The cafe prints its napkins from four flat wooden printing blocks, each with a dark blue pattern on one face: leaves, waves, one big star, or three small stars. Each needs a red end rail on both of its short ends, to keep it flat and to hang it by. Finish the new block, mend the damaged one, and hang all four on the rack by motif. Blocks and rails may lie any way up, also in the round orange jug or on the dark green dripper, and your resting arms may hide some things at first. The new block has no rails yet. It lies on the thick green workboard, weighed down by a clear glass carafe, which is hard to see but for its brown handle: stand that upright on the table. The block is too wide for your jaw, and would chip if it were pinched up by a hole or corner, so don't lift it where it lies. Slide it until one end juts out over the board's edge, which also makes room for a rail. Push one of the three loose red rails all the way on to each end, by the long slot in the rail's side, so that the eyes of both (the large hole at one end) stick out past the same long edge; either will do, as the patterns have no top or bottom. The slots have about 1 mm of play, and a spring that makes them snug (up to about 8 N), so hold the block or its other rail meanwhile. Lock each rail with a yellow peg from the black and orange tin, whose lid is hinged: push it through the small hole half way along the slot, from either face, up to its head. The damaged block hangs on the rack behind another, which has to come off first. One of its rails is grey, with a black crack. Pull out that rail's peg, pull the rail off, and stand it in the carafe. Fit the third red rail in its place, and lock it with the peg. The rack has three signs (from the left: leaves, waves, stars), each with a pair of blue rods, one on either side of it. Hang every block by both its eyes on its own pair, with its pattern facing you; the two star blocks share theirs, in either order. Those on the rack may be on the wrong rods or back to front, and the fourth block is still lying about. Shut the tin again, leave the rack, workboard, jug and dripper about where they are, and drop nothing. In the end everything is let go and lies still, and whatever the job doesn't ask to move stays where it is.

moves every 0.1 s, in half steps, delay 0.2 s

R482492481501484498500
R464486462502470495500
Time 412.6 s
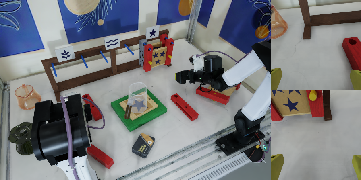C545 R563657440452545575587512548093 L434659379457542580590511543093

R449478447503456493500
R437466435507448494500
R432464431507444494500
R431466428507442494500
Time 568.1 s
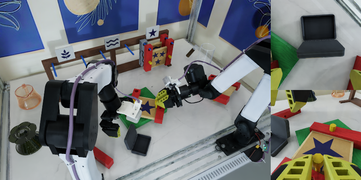C545 R524652384407531482481502598014 L493651353532594487462500407093

R496474498507494510500
R496476498507496510500
R497480501505498509500
R497486503504498506500
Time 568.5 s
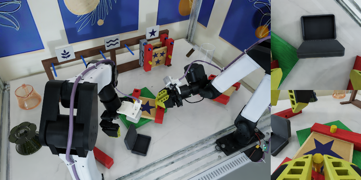C545 R525651384407530481480500598014 L493651353532594487462500407093

R496488505504500506500
R496490505504500506500
R496490505505500504500
R496494505
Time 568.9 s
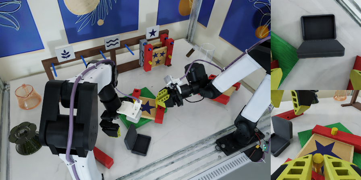C545 R525649383406529480478499598014 L493651353532594487462500407093

R498498504
R498498504
R498498504
hold
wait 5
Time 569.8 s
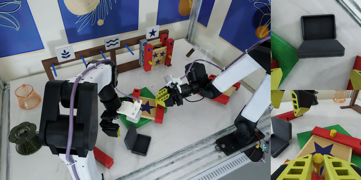C545 R524649384406528480478497598014 L493651353532594487462500407093

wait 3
R500492500
R500484500
R506482496
R513486490
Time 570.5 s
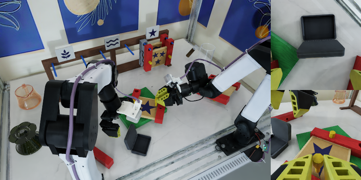C545 R524648384406527480478496598014 L493651353532594487462500407093

R522500485495500496500
R527512483494500493500
R525520483492500492500
R527528477491498492500
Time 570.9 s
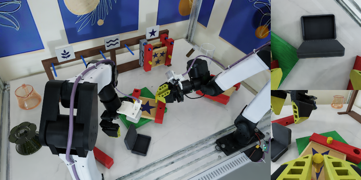C545 R525643384405525481479493597014 L493651353532594487462500407093

R527532477491498492500
R527530477492498492500
R522532479492498492500
R517534481494498493500
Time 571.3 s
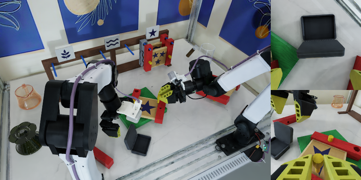C545 R527644384405525482479493598014 L493651353532594487462500407093

R514534484494498493500
R512530488494498493500
R509526489493500495500
R509526489493500495500
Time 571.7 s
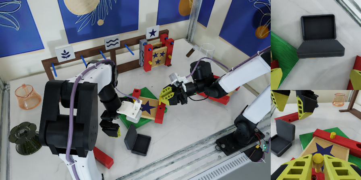C545 R528645383405526481479493597014 L493651353532594487462500407093

R509526489493500495500
R509528489492500492500
R507522490493500495500
R505514493
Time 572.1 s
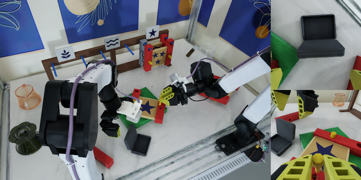C545 R529646382405526481479494597014 L493651353532594487462500407093

R502508496
hold
hold
hold
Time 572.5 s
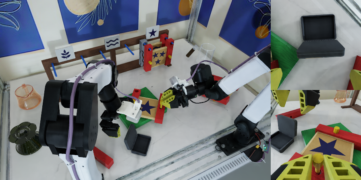C545 R529648381406527480479496598014 L493651353532594487462500407093

hold
hold
hold
R499502502
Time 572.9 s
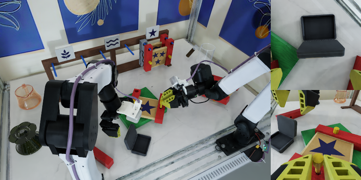C545 R529648381406527481479496598014 L493651353532594487462500407093

R497502503
R497502501
hold
R497496503
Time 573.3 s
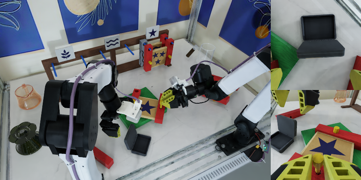C545 R529649381406527480479497598014 L493651353532594487462500407093

R498496504
R498498504
hold
hold
hold
R497496501
R497496501
R499496502
R499496502
R499496502
R499496502
R499496502
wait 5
R500504500
R497508501
R497510501
R497514501
R500516500
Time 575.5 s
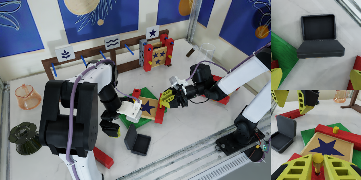C545 R529649382406527481479496598014 L493651353532594487462500407093

R500518500
R501518498
R503522499
R503520497
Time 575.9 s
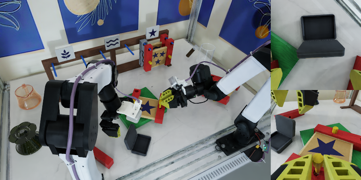C545 R529649382406527481479496598014 L493651353532594487462500407093

R504520495
R505520493496500494500
R507520494496500494500
R507520494496500494500
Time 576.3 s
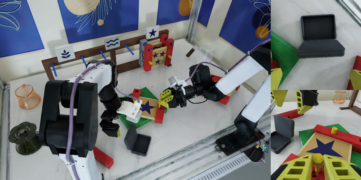C545 R528649383405526481479494598014 L493651353532594487462500407093

R507520494496500494500
R507520494496500494500
R507518494496500494500
R507520494496500494500
R507518494496500494500
R507518494496500494500
R507518494496500494500
R507518494496500494500
R510516491496500494500
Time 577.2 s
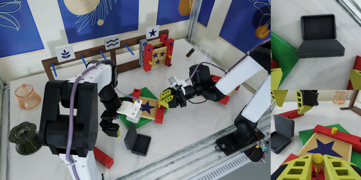C545 R528649383405525481479494597014 L493651353532594487462500407093

R513514486494500493500
R515512485494502493500
R515512485494502493500
R512510488494502493500
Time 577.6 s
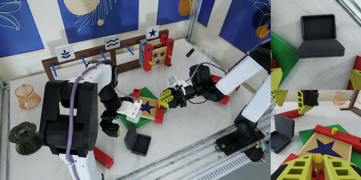C545 R528649382405525481478493597014 L493651353532594487462500407093

R508510491494502493500
R503500497
R501496498
R501494498
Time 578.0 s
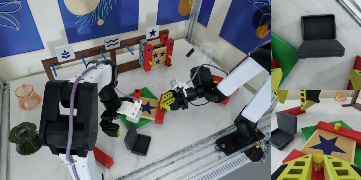C545 R530651381406527480479496598014 L493651353532594487462500407093

R501492498
R498492499
R498492499
R497490501
